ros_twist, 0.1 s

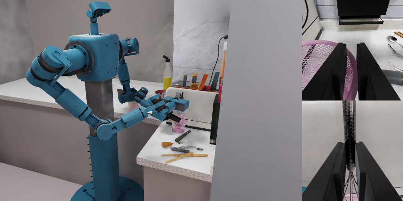R 474 155 220, 10 99 -10, 99 -11 -6, 9. L 469 120 96, 95 -10 -29, -10 -99 1, 9. Camera 746 -1150 695, -32 88 -34, 94 34 0

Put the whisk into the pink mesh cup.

right_twist: {linear: {x: 0.018, y: -0.001, z: -0.074}, angular: {x: -0.13, y: 0.09, z: -0.01}}
right_gripper: {position: 0.004}
left_twist: {linear: {x: 0.000, y: 0.000, z: 0.000}, angular: {x: 0.00, y: 0.00, z: 0.00}}
left_gripper: {position: 0.006}
